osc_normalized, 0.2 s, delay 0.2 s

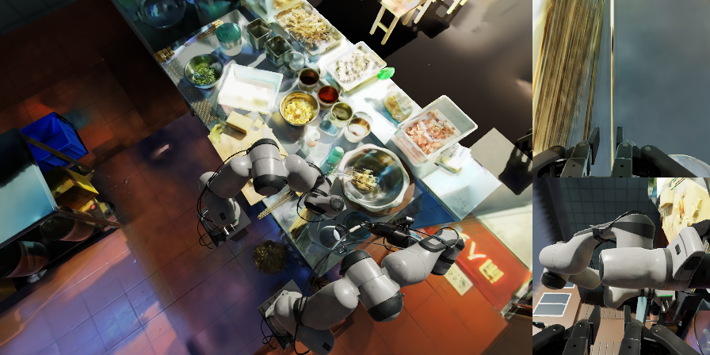R 469 -176 336, -51 86 0, 0 0 -100, 30. L 418 -36 21, 0 -2 -100, 53 -85 2, 24. Camera 35 -19 1440, 18 24 -95, 80 -59 0

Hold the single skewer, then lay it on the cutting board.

[0.001, -0.002, 0.000, 0.000, 0.000, 0.000, 0.32, -0.001, -0.002, -0.015, 0.000, 0.000, 0.000, 0.47]
